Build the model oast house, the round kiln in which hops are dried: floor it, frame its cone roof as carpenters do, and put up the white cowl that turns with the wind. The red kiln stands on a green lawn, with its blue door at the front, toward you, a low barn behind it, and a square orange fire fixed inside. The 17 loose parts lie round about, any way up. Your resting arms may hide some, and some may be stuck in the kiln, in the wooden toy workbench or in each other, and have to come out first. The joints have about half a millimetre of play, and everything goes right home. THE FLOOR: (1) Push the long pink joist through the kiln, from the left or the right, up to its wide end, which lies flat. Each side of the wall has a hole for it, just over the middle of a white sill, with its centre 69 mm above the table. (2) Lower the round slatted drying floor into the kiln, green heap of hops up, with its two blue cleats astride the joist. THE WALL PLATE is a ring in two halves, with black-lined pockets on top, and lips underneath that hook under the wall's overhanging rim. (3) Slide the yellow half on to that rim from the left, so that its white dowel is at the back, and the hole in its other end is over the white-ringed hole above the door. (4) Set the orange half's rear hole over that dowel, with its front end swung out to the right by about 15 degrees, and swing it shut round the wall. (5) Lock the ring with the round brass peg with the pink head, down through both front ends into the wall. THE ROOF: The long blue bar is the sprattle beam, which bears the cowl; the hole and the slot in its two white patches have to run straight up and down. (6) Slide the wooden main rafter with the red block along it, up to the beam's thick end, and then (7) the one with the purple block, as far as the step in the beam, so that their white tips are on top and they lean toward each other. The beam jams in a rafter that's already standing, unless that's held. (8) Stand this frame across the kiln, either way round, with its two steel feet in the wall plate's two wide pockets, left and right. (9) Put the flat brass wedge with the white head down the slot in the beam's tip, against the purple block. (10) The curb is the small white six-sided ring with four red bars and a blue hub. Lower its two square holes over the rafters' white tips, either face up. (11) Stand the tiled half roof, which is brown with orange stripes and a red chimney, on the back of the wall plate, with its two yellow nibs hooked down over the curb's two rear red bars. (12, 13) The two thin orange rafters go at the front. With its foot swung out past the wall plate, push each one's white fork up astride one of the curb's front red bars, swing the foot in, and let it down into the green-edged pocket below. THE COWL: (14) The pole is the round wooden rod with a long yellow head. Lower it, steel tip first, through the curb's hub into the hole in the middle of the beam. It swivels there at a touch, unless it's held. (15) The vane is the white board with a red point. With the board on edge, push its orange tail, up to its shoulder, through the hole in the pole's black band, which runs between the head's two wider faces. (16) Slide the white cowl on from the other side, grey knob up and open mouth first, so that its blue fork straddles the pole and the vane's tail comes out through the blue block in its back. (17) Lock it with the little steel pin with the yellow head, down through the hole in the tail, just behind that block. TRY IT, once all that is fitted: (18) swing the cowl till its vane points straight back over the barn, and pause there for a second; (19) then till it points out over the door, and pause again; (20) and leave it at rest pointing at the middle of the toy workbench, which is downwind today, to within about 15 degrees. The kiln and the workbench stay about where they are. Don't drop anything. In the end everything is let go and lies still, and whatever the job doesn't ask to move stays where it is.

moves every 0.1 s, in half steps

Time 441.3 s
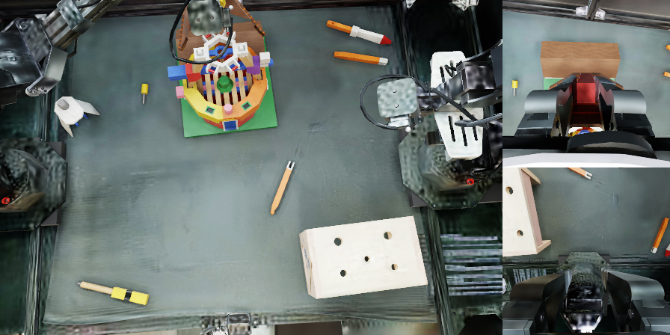C577 R570657301497600501504501400036 L483659368504596526599492513018

R496514494498498492500 L505548484501502516490
R498514492496498492500 L503542488501500512490
R496514494496498492500 L501538490499500510490
R496514492496498492500 L500532492500500508490
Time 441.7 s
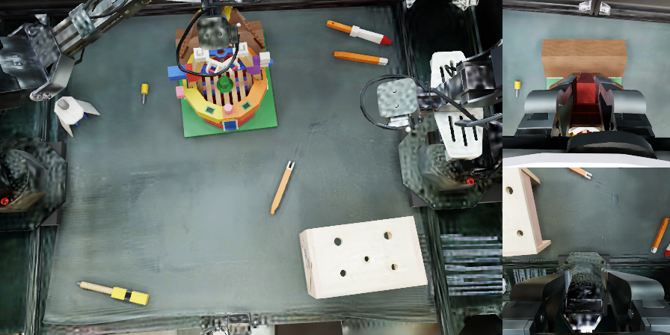C577 R570657301497600501504501400036 L484665366499596527599498512018

R498514494498498492500 L498528492500500506490
R496514494498498492500 L498526492
R498514492496498492500 L498522494
R498514492496498492500 L498518492
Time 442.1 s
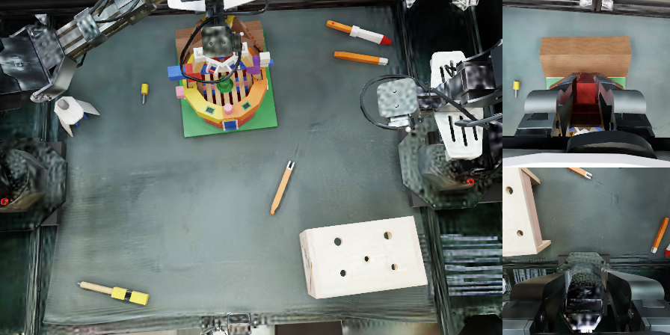C577 R570657301497600501504501400036 L484670366497596526599500511018

R496514492496498492500 L496512492
R496514494498498492500 L496504492
R496514494498498492500 L496498494
R498514492496498492500 L494494496
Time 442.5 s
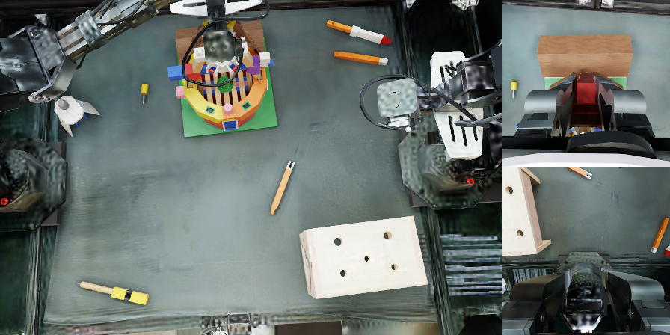C577 R570657301497600501504501400036 L485672365496596526599501511018

R496514494496498492500 L494492496
R496514492496498492500 L494492496
R496514494498498492500 L496490496
R496514494498498492500 L496492496
R496514492496498492500 L496492496
R496514492496498492500 L496490498
R496514492496498492500 L496492496
R496514494498498492500 L496490498
R496514494498498492500 L494492498
R496514492496498492500 L496490498
R498514492496498492500 L494492498
R496514494496498492500 L494492498
R496514494498498492500 L496492496
R496514494498498492500 L496492496
R496514492496498492500 L496490496
R496514492496498492500 L496492496
R496514492496498492500 L496490498
R496514494498498492500 L496492496
R496514494498498492500 L496490496
R496514492496498492500 L496492496
R496514494496498492500 L496492498
R496514492496498492500 L496492496
R496514494498500492500 L494492498
R496514494498500492500 L494492496
R496514492496498492500 L494492494498498500490
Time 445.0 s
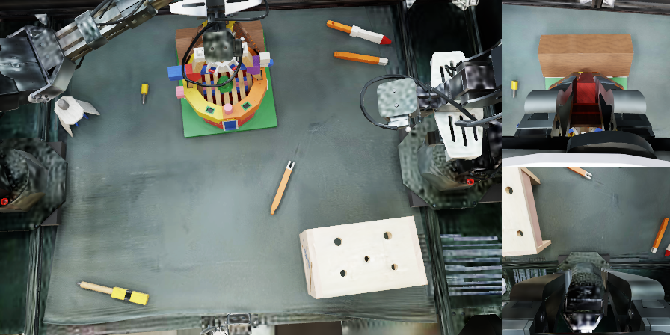C577 R570657301497600501504501400036 L484672365496596526599501511018

R496514492496498492500 L494490496
R498514492496498492500 L496490494
R496514494498498492500 L498490498
R496514494498498492500 L498490498
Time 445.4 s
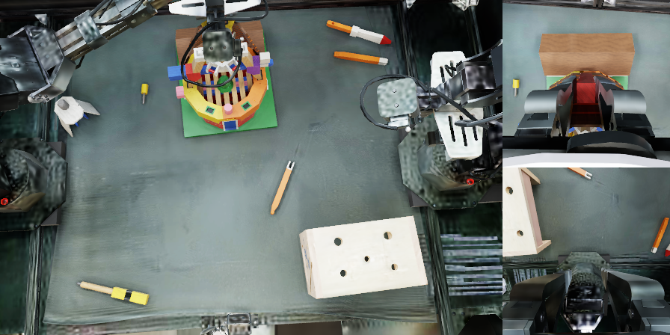C577 R570657301497600501504501400036 L484672365496597526599501511018

R496514492496498492500 L498492498
R496514494496498492500 L498494498
R496514494496498492500 L498492498
R496514494498498492500 L498492498
R498514494498498492500 L498492498
R496514492496498492500 L498492498
R496514492496498492500 L498492498
R496514492496498492500 L498492498
R496514494498498492500 L498494498
R496514494498498492500 L498492498
R496514492496498492500 L498492498
R496514492496498492500 L498492498
R496514492496498492500 L498492498
R496514494498498492500 L498492498
R496514494498498492500 L498494498
R496514492496498492500 L498494500
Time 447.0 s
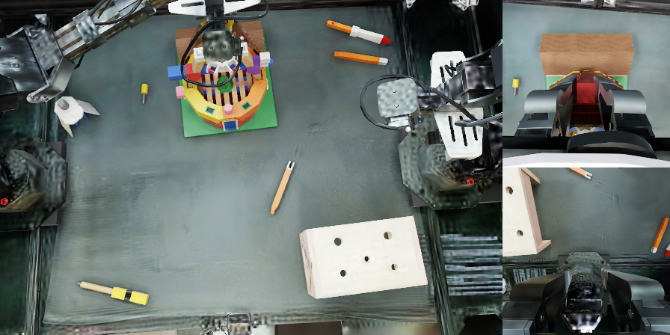C577 R570657301497600501504501400036 L484671365496597526599501512018

R496514494496498492500
R496514492496498492500
R496514494498498492500
R496514494498498492500 L500502498
R496514492496498492500 L498506500500500498490
R496514492496498492500 L498506498
R496514492496498492500 L500506498
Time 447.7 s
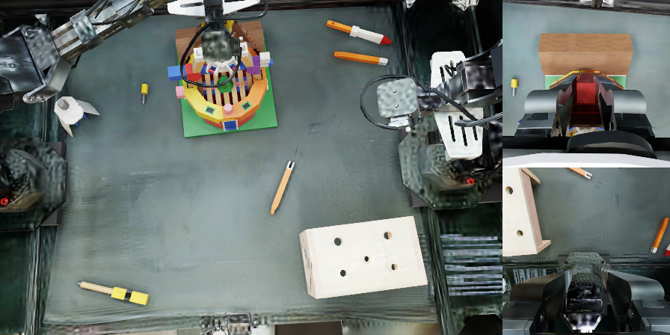C577 R570657301497600501504501400036 L484671365498596526599499512018

R496514494498498492500 L498506498
R496514494498498492500 L498504498
R496514492496498492500 L498508498
R496514494496498492500 L498514498
R496514492496498492500 L498516498
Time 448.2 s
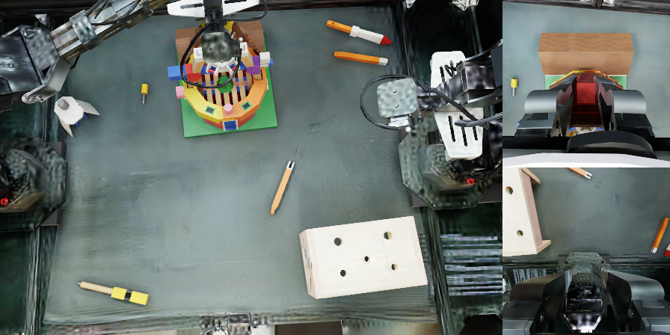C577 R570657301497600501504501400036 L484672364497597526599499512018

R496514494498498492500 L500516498
R496514494498498492500 L500516498
R496514492496498492500 L500518498
R496514492496498492500 L498514498
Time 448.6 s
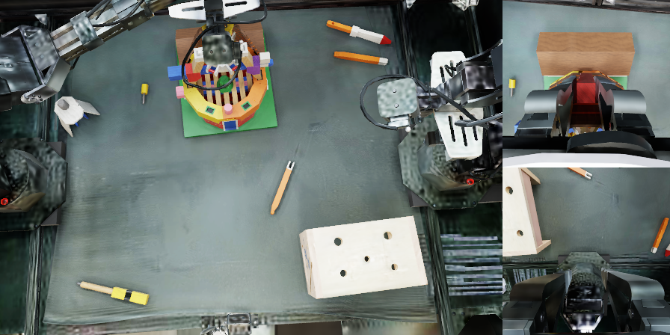C577 R570657301497600501504501400036 L484674365497597526599499512018

R496514492496498492500 L498508498
R496514494498498492500 L498506500
R496514494498498492500 L498504498
R498514492496498492500 L498504498
R496514492496498492500 L496504498
R496514492496498492500 L498506498
R496514494498498492500 L498504498
R496514494498498492500 L498506498
R496514492496498492500 L498506498
R496514492496498492500 L498506498
R496514492496498492500 L498506498
R496514494498498492500 L498506500
R496514494498498492500 L498500502502500500490
R496514492496498492500 L498496502506498498490
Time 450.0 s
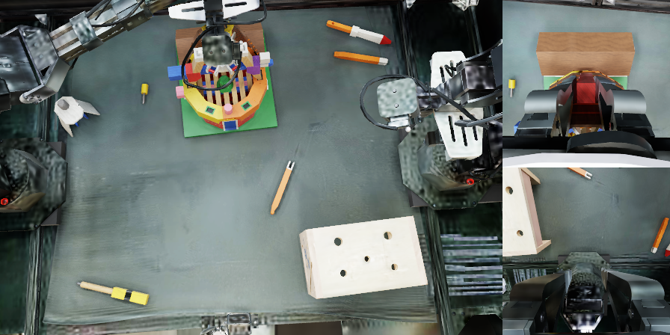C577 R570657301497600501504501400036 L484674365498596527599499512018

R496514492496498492500
R496514492496498492500
R496514494498498492500 L500498498
R496514494498498492500 L498492498
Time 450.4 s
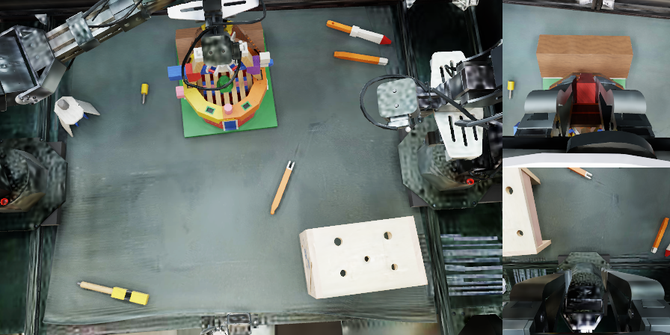C577 R570657301497600501504501400036 L484673365498596528599498513018

R496514492496498492500 L498484502
R496514492496498492500 L500476504
R496514492496498492500 L502482504
R496514494498498492500 L502490504
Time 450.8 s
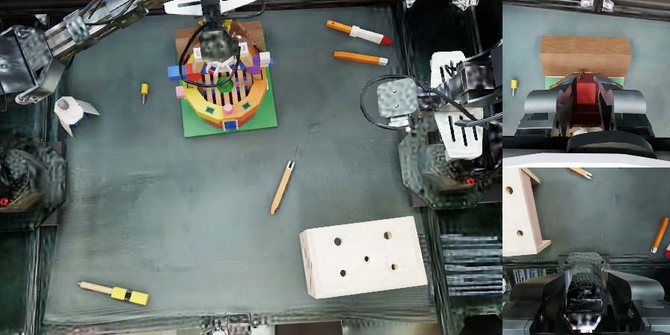C577 R570657301497600501504501400036 L483669365499596529599497513018

R496514494498498492500 L504504500
R496514492496498492500 L504516498
R496514492496498492500 L504520496
R496514492496498492500 L504518496
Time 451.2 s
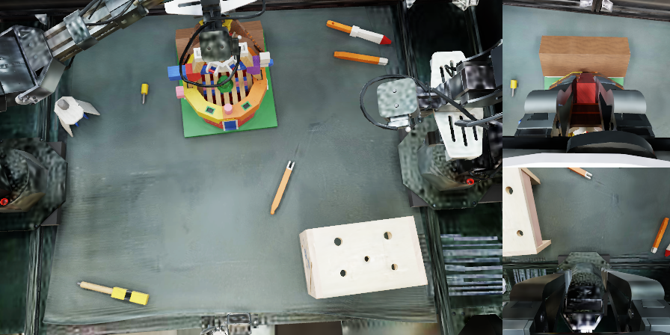C577 R570657301497600501504501400036 L484669364499596529599497513018

R496514494498498492500 L502514498
R498514494498498492500 L502512498
R496514492496498492500 L500510500
R496514492496498492500 L500512500
R496514492496498492500 L500512500
R496514494498498492500 L500512500
R498514494498498492500 L500512500
R496514492496498492500 L500512500
R496514492496498492500 L500510500
R496514492496498492500 L500508500
R496514494498498492500 L500508500
R496514494498498492500 L500510500
R496514492496498492500 L500508500
R496514494496498492500 L502508500
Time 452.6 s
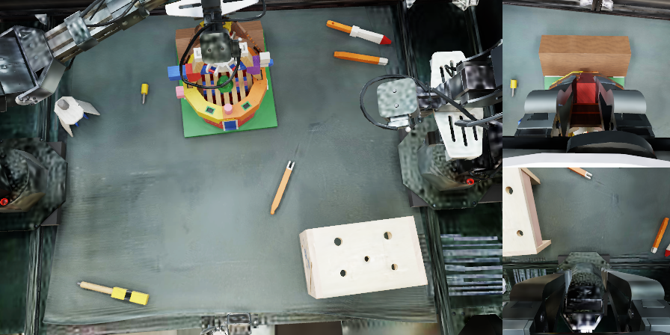C577 R570657301497600501504501400036 L484670364498596529599498513018

R496514492496498492500 L502506500
R496514494498498492500 L502506500
R496514494498500492500 L502506500
R496514492496498492500 L502506500
R496514492496498492500 L502504500
R496514492496498492500 L502504500
R496514494498498492500 L502504500
R496514494498498492500
R496514492496498492500
R496514492496498492500
R496514492496498492500
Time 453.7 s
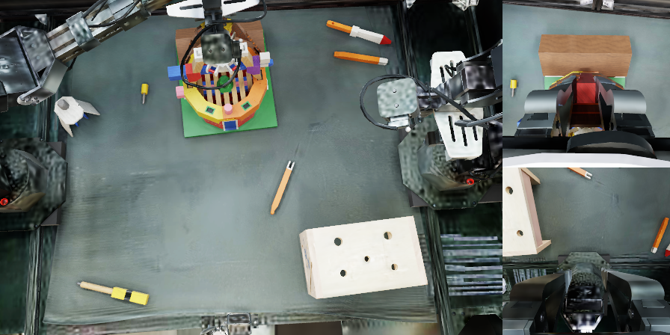C577 R570657301497600501504501400036 L484671364498596529599498513018

R496514494498498492500
R496514494498498492500
R496514492496498492500
R496514494496498492500
R496514492496498492500
R496514494498498492500
R496514494498498492500 L498504500498500500490
R496514492496498492500 L496510500496500502490
R496514492496498492500 L498508500
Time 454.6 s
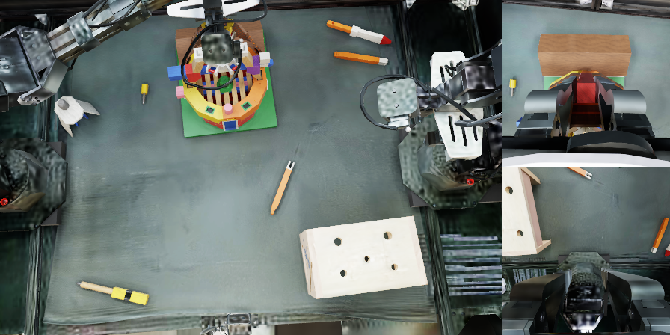C577 R570657301497600501504501400036 L484671364498596528599498513018

R496514492496498492500 L498508500
R496514494498498492500 L496506502
R496514494498498492500 L498504502
R496514492496498492500 L498506502
R496514494496498492500 L498512502
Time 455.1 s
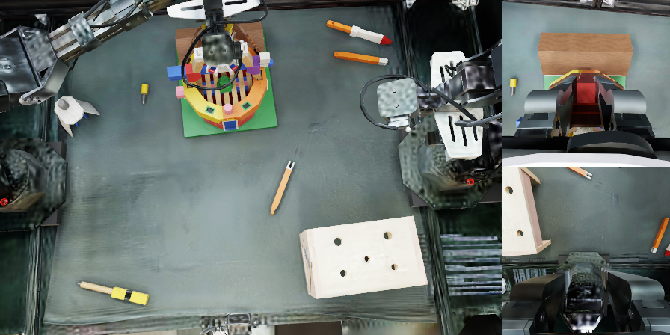C577 R570657301497600501504501400036 L484672364498596528599499513018

R496514492496498492500 L498514502
R496514494498498492500 L496518502
R496514494498498492500 L496518500
R496514492496498492500 L494518500
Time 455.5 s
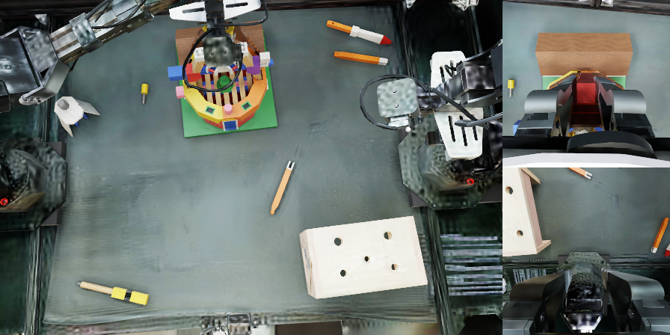C577 R570657301497600501504501400036 L485673364498596528599498512018

R496514492496498492500 L494512500
R496514492496498492500 L494510500
R496514494498498492500 L492510500
R496514494498498492500 L492510500
R496514492496498492500 L492510500
R496514494496498492500 L494512498
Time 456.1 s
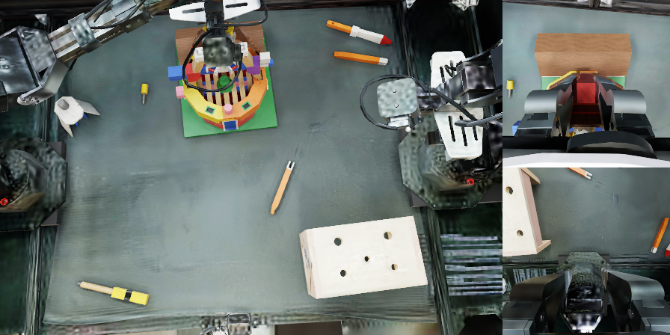C577 R570657301497600501504501400036 L485673364499596528599498512018

R496514492496498492500 L494510500
R496514494498498492500 L494510500
R496514494498498492500 L496508500
R496514492496498492500 L496508500
R496514492496498492500 L496508500
R496514492496498492500 L496508500
R496514494498498492500 L496508500
R496514494498498492500 L494508500
R496514492496498492500 L496508500
R496514492496498492500 L496508500
R496514492496498492500 L496508500
R496514494498498492500 L496506500
R496514494498498492500 L496506502
R496514492496498492500 L496506502
R496514492496498492500 L496504502
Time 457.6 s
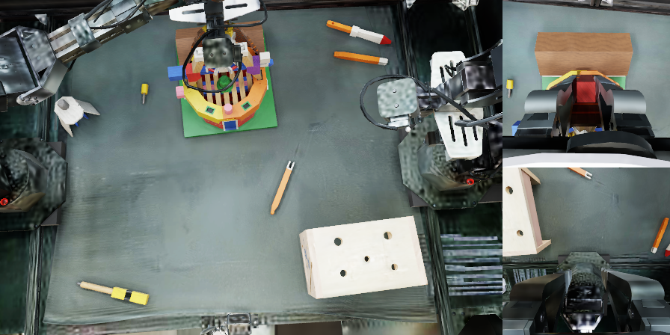C577 R570657301497600501504501400036 L484674364499596528599498512018

R496514492496498492500 L498504502
R496514494498498492500 L498504502
R496514494498498492500 L496504502
R496514492496498492500 L496506500
R496514492496498492500 L496504502
R496514492496498492500 L496504502
R496514494498498492500 L498504502
R496514494498498492500 L496510502500500502490
R496514492496498492500 L496514504502502502490
R496514492496498492500 L496520504
R496514492496498492500 L496526504502502504490
R496514494498498492500 L496526502
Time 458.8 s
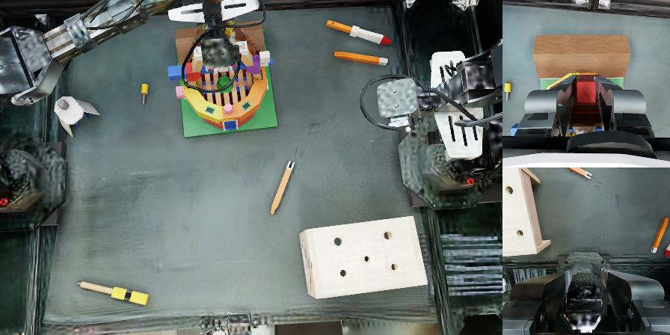C577 R570657301497600501504501400036 L485674365501595530599496511018

R496514494498498492500 L496526500500500506490
R496514492496498492500 L494524498498500508490
R496514494496498492500 L496526496498500508490
R496514492496498492500 L496526496498500508490
R496514494498500492500 L496524496498500506490
R496514494498500492500 L498524496498500506490
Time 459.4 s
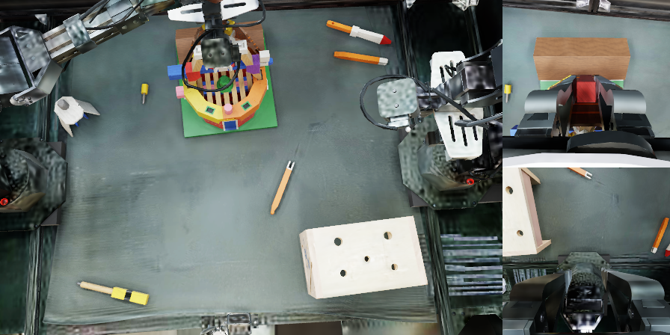C577 R570657301497600501504501400036 L484674365500595531599496512018

R496514492496498492500 L496526494496502508490
R496514492496498492500 L496524494496502508490
R496514492496498492500 L498524496496500506490
R496514494498498492500 L496526496498500508490
R496514494498498492500 L496526496498500508490
R496514492496498492500 L498524496498502506490
R496514492496498492500 L498526494496502506490
R496514492496498492500 L498524494496502506490
R496514494498498492500 L498522496498502508490
R496514494498498492500 L498516494498502506490
R496514492496498492500 L498514494498502506490
R496514492496498492500 L498510494498502508490
R496514492496498492500 L498508496498502508490
R496514494498498492500 L500508496500504506490
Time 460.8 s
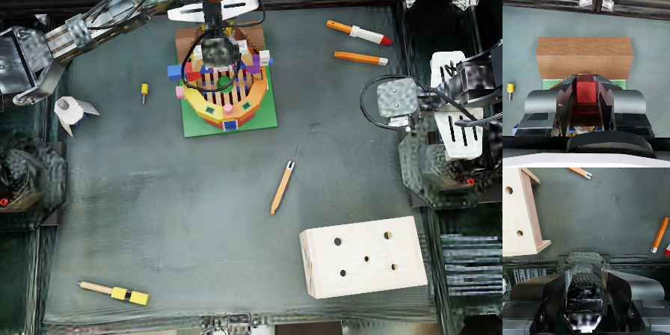C577 R570657301497600501504501400036 L484674365498595530599498512018

R496514494498498492500 L502506496
R496514492496498492500 L504498498
R496514494496498492500 L504498498
R496514492496498492500 L504498498
R496514494498498492500 L504496498
R496514494498498492500 L504496498
R496514492496498492500 L504502496
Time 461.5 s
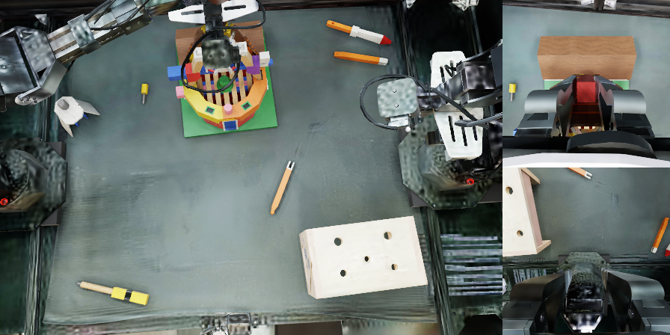C577 R570657301497600501504501400036 L483675365497595530599500512018

R496514492496498492500 L504508496
R496514492496498492500 L504510494
R496514494498498492500 L504508496
R496514494498498492500 L504504494
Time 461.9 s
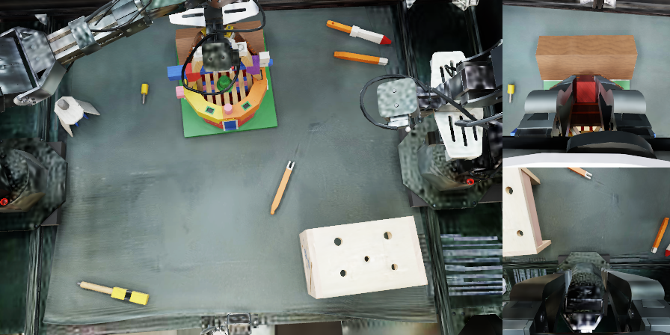C577 R570657301497600501504501400036 L484677365497595530599500511018

R496514492496498492500 L504504496
R496514492496498492500 L504504494
R496514492496498492500 L502504496
R496514494498498492500 L502504496
R496514494498498492500 L504502496
R496514492496498492500 L504504496
R496514492496498492500 L502504496
R496514492496498492500 L502504496
R496514494498498492500 L502504496
R496514494498498492500 L504502496
R496514492496498492500 L504502496
R496514494496498492500 L502504496
R496514492496498492500 L502502498
R496514494498498492500 L500500500
R496514494498498492500 L500500500500500500514
R496514492496498492500 L502500498500500500512
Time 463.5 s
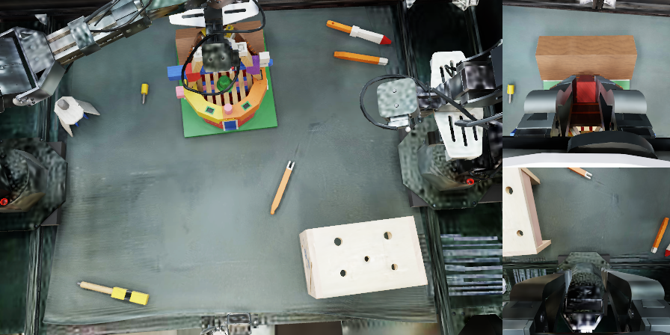C577 R570657301497600501504501400036 L484677365497595530599499511023

R496514492496498492500 L502500498500502500510
R496514492496498492500
R496514494498498492500
R496514494498498492500
R496514492496498492500
R496514492496498492500
R496514492496498492500
R496514494498498492500
R496514494498498492500
R496514492496498492500
R496514492496498492500
R496514492496498492500
R496514494498498492500
R496514494498498492500
R496514492496498492500
R496514492496498492500
R496514492496498492500
R481522491496514492500 L500482494
R463530490496532492500 L501466490
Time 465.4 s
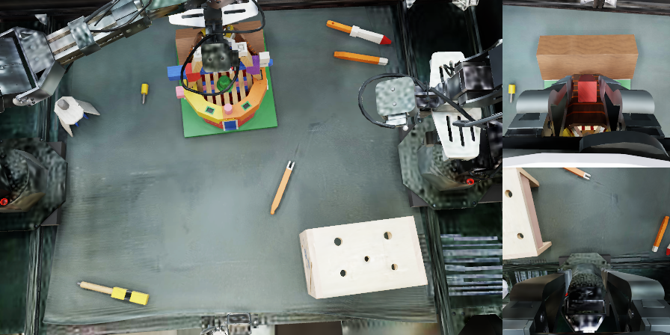C577 R570657301497600501501501400036 L483677365497595530599500511028

R451536489496540494500 L501438482500498498500
R449536487496540494500 L504420474500496496500
R465530488496526494500 L503438480
R469530488496522494500 L492448469498488494500
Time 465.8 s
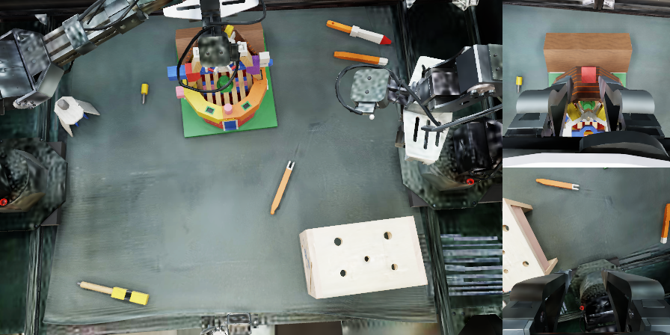C577 R562661301497600501475500403036 L483666361497595530599499513028

R467530488496524494500 L481448457497478490500
R465532488498526494500 L475438448497474488500
R465534486498528494500 L467440440497474488505
R465534486496530494500 L462448436495472488505
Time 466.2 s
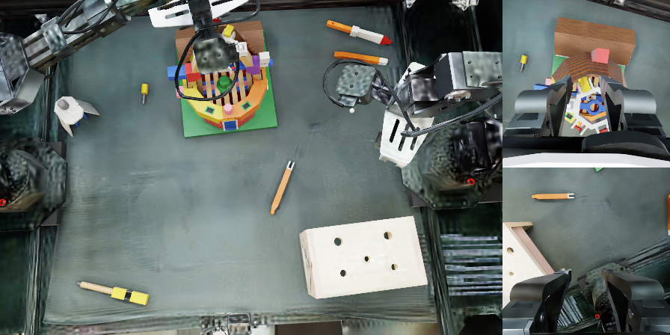C577 R556664300497600501458499409036 L479658353498596527596494529031

R467532488496526494500 L463456442495474490500
R467534488496528494500 L459462442493472490500
R465536488498530494500 L455466439493470490500
R467534488498528496500 L459470444494474492500
